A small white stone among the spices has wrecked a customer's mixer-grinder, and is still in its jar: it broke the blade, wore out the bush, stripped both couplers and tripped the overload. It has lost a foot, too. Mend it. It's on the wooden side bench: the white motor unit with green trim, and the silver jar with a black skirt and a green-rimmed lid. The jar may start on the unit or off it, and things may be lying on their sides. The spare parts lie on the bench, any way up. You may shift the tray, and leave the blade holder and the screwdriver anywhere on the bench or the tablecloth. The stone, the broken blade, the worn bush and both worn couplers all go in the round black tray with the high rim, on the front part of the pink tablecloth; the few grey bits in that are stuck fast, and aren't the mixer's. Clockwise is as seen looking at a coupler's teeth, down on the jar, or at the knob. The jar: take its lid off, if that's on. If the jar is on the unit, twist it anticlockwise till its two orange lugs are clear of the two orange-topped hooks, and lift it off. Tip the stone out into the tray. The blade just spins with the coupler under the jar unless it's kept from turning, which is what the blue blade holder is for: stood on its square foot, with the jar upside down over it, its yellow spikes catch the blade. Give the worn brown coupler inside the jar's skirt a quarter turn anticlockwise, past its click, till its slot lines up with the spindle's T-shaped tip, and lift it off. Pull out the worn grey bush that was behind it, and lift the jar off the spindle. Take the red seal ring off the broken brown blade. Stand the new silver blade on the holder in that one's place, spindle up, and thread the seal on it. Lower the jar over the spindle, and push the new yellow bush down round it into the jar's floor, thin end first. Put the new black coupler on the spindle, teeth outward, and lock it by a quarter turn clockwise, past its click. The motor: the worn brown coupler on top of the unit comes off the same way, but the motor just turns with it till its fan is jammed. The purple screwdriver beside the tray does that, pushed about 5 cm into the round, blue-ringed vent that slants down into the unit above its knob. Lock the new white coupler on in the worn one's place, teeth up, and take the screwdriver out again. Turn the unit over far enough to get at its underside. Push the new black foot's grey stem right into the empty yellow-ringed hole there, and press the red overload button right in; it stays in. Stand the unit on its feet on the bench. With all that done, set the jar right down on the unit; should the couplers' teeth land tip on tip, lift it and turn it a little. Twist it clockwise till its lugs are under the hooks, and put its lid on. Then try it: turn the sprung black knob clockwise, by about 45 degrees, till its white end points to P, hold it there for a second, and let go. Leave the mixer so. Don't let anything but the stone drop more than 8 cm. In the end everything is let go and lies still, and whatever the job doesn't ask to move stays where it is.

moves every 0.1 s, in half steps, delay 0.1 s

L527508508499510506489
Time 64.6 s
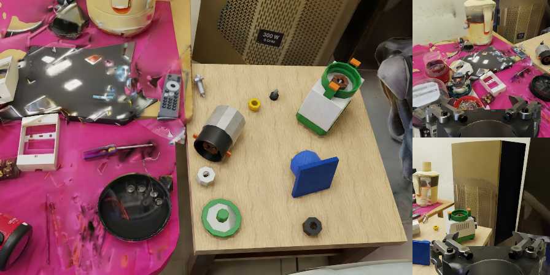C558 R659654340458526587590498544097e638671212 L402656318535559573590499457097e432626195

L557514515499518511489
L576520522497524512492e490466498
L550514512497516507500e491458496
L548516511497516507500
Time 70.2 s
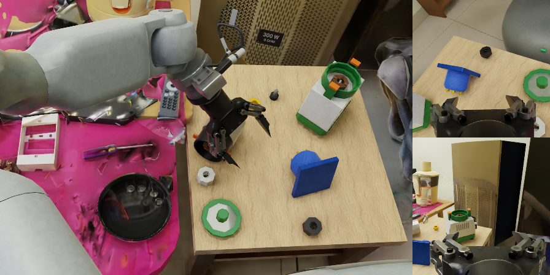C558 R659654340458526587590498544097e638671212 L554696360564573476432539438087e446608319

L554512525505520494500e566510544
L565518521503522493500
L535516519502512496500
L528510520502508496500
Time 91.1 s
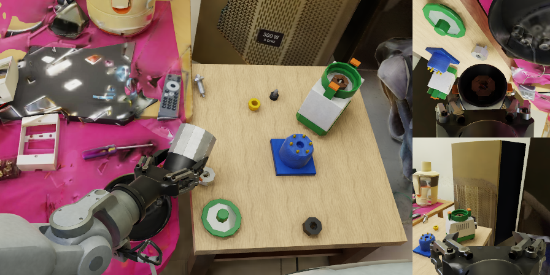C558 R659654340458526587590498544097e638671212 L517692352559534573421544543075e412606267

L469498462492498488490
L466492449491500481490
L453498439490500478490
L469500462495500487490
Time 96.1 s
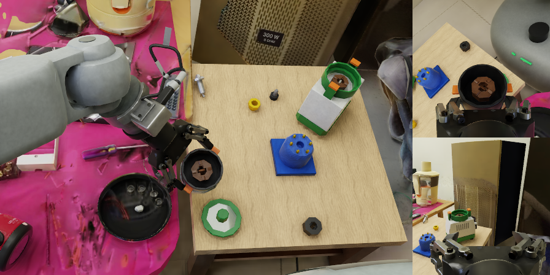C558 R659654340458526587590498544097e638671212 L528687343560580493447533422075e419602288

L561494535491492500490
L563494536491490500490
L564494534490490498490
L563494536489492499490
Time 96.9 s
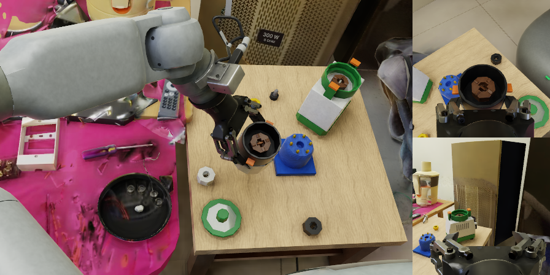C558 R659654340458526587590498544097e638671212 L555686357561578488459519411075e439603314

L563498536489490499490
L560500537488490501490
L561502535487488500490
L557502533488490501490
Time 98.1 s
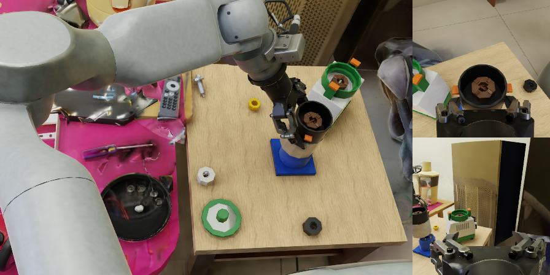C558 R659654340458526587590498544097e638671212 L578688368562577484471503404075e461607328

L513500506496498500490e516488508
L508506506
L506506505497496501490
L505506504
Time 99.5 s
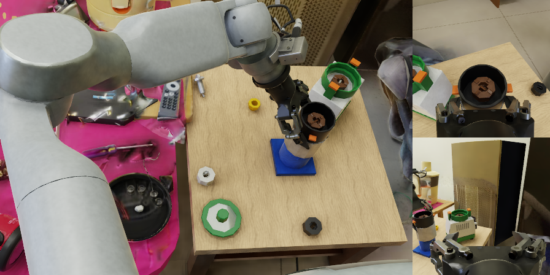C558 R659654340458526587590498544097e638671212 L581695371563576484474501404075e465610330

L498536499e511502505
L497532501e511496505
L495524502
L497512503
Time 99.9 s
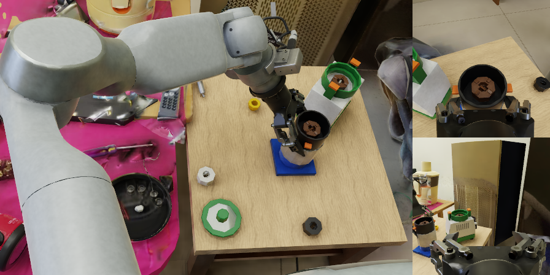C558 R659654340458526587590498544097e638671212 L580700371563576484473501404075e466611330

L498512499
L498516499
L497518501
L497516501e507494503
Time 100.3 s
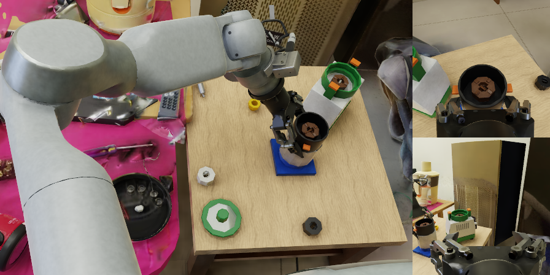C558 R659654340458526587590498544097e638671212 L581702370563576483474501404075e467611330

L497516501e509490504
L496512500
L497508501
hold
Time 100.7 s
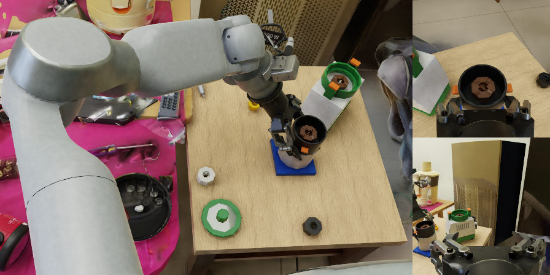C558 R659654340458526587590498544097e638671212 L581704371563576484474501404075e468611331

hold
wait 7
R481492507493488492460 L498500499500500500520
R463486514485476484460 L498500499500500500520
R450484519482470481460e614416497 L498500499500500500517
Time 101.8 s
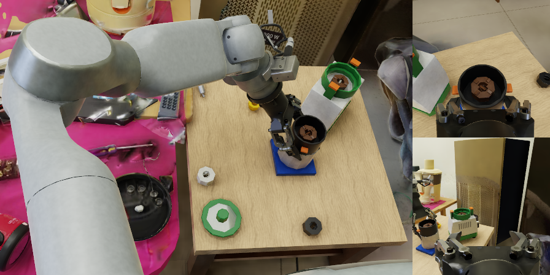C558 R655652342451534580585496553062e648664213 L581704371563576484473501404091e468611331

R445486519481468480475e616402501 L498500499500500500505
R440496521478468481487 L480480504
R438496524479468484495 L465458508
R434502523478468485500e599398548 L457444513e469458490
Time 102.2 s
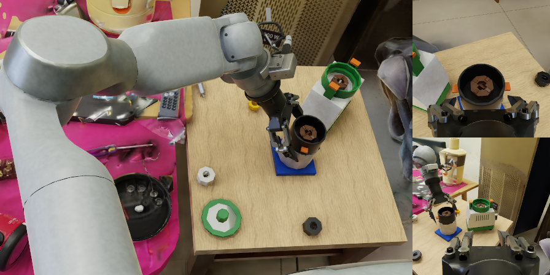C558 R645651345442549565573495568044e665650217 L577701372562576484474501404093e465608330

R434506524476470485500e598384556 L461442508e470458488
R439512522477474483500 L464440501
R442512522480476486500 L469436495
R450512517483482490500 L480440491
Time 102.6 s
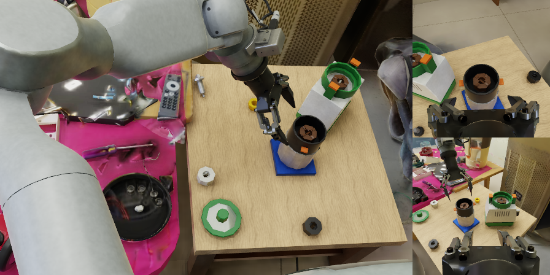C558 R631653350437564544558501581044e682630231 L568687373562577484474501403093e457600326

R448514518484482488500e545412569 L466454487500498500500
R442516522482480487500e543402584 L447466480500496500500
R451512519484482486500 L449476481
R451514519485484484500 L465516481500498500500
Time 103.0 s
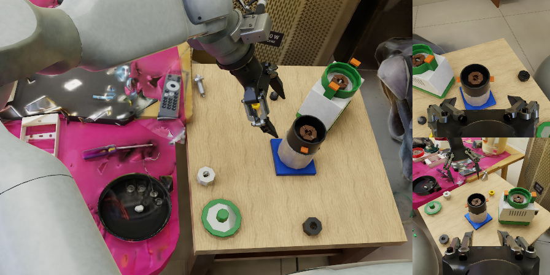C558 R622655353438573530549506587044e688617244 L560681371563576486476501403093e451597323

R446520521483484484500 L473554483
R444512525491480487500 L471566482497498503500
R466496522495490491500 L485536489
R465508519500488496500 L495510496
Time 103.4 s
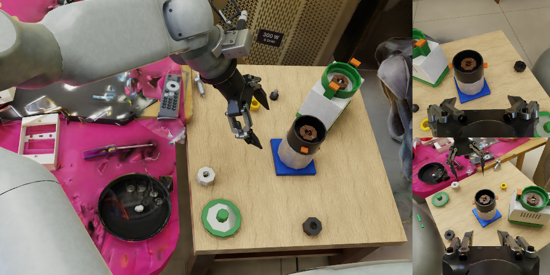C558 R614660355442580517540510591044e691605258 L555690369562577486478500403093e447599321

R475502515502492496500e499496535
R484500506
hold
hold
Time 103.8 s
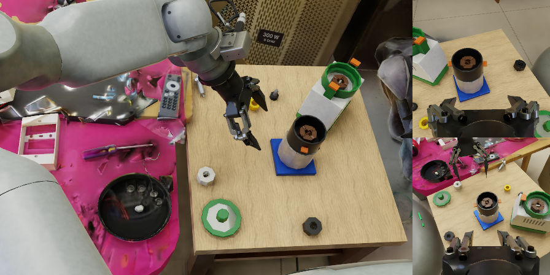C558 R611660357442580515537509592044e691605264 L555690368562577486478500403093e447599320

hold
hold
R483512508505490489500
R467522514510478478500
R450524512509470476500
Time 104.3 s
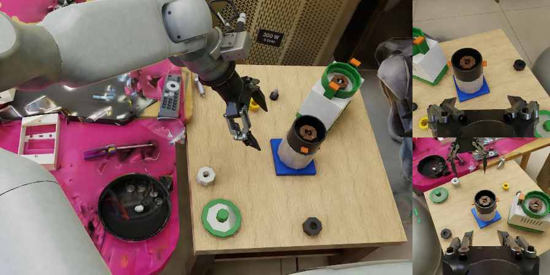C558 R609662359448584515532503595044e690605268 L555690368562577486477500403093e447599320

R448528511507468475500
R451530510507468475500
R449530510507468475500
R451528510506468477500
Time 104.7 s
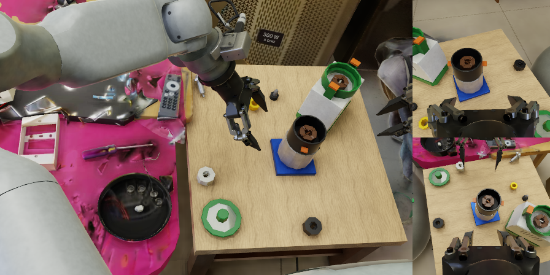C558 R600669363463592511508492599044e685602286 L555690368562577486477500403093e447599320

R449526510505466476500e464466587
R453526511503466475500e457456588
R459532512501466474500
R457534511500466476500
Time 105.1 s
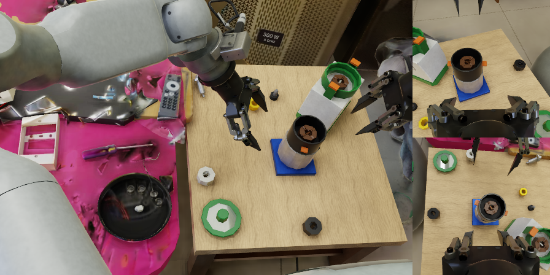C558 R592673365476597506486490598044e679597301 L555690368562577486477500403093e447599320

R456528515501466478500
R472516509500480487500e458456549
R476514509499484488500e456448543
R482520510499480484500
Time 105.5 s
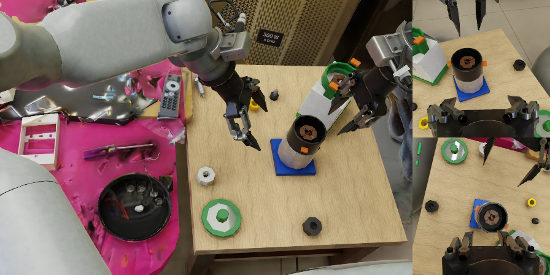C558 R586677368486599504468492594044e669592313 L555690368562577486477500403093e447599320

R477522507497478483500
R485510504500488491500
R489508506501492494500e469462519
R490510507499490493500e465456519
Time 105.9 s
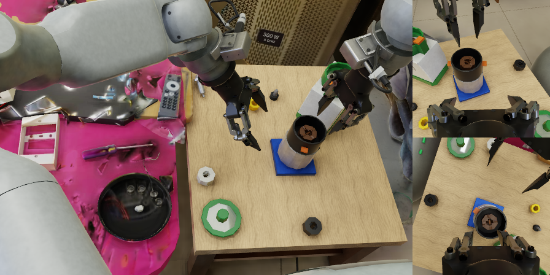C558 R582680369493600502457496590044e661586320 L555690368562577486477500403093e447599320

R491512505498488490500
R492510503498492495500
R492506503498492495500
R494508504498492495500e468466512
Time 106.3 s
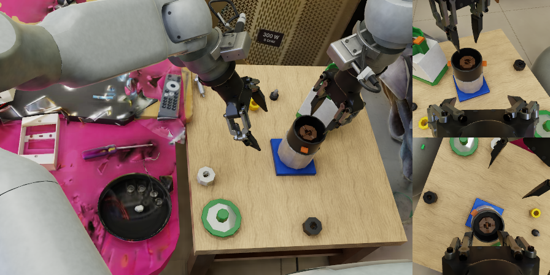C558 R580681370497600500452498588044e656581323 L555690368562577486477500403093e447599320

R492508503498492495500e464460512
R498506504501494494500
R499506502
hold
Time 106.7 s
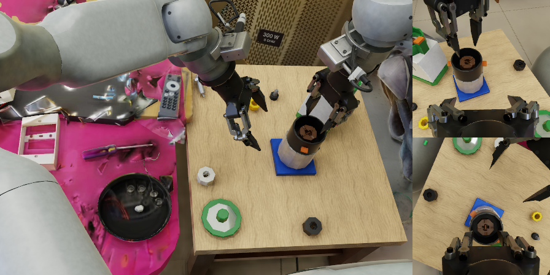C558 R579682370500600500448500586044e651577325 L555690368562577486477500403093e447599320

hold
hold
R503518503500498500500
R504532506500496500500
R505538503498496499500
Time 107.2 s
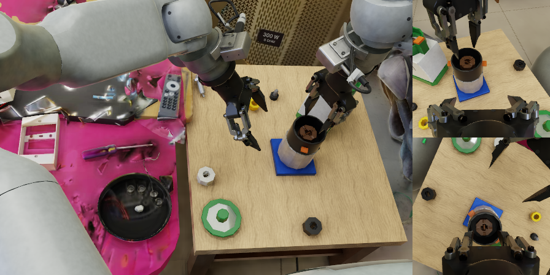C558 R579685371500600500447500585044e651577326 L555690368562577486477500403093e447599320

R504528502e489496506
R502520501e487490505
R503518499
R502516496
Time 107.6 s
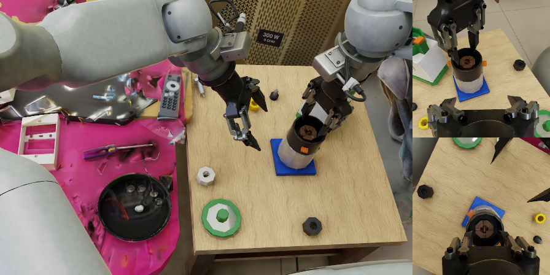C558 R579690372500600500446500584044e649578327 L555690368562577486477500403093e447599320

R502514496
R501514498
R501514498
R501512498
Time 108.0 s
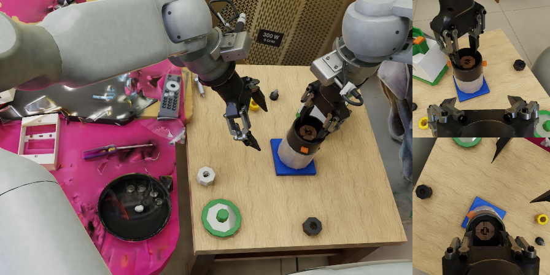C558 R579692371500600500446500584044e649579327 L555690368562577486477500403093e447599320

R500510500
R500506500
Re493492501
Re496490500
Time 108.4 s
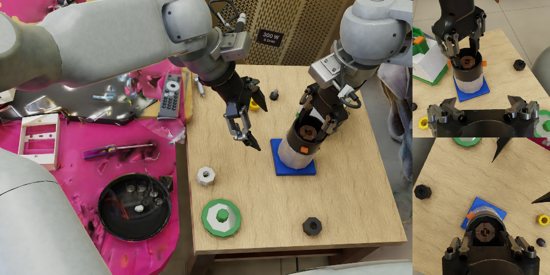C558 R579693371500600500446500584044e648579328 L555690368562577486477500403093e447599320

hold
hold
hold
hold
R500500500500498500460
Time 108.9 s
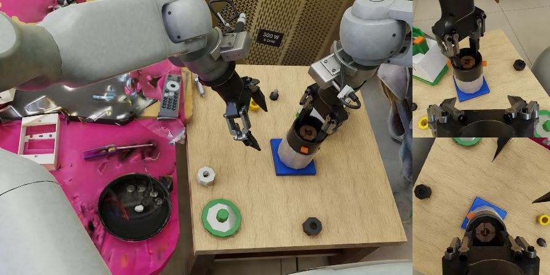C558 R579693371500600499446500584044e648578328 L555690368562577486477500403093e447599320

R500500500500498500460
R502500501500500500466
R502500501500500500466
R502500501500500500466
R501504503500484500490
R503506503500468500490
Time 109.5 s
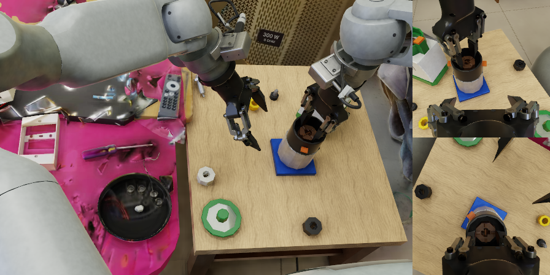C558 R579693371500600499439500579035e648578328 L555690368562577486477500403093e447599320

R503506503501464498490
R502506501501464498490
R502506501501464498490
R502506501500464500490
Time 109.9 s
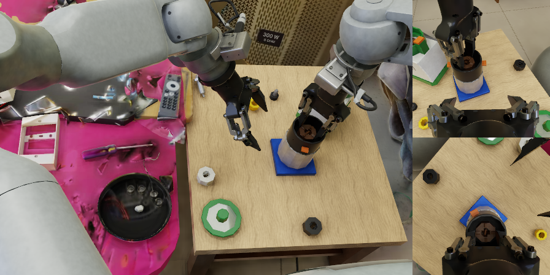C558 R579693372500600499420501560035e647577328 L555690368562577486477500403093e447599320

R502506501500462500490
R502504501500462500490
R502504501500464500490
R502506501500464500490
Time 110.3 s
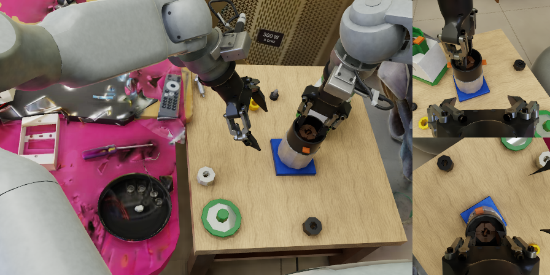C558 R579693372500600499408500539035e647577328 L555690368562577486477500403093e447599320

R502506501501464498490
R502504501501464498490
R502504501500464500490
R502506501500464500490
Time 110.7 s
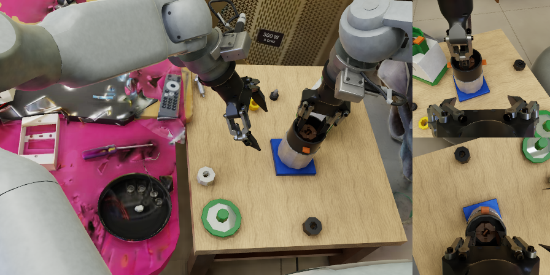C558 R579693372501600499401501512035e646576328 L555690368562577486477500403093e447599320

R502506501500464500490
R502504501500464500490
R502504501500464500490
R502506501500464500490
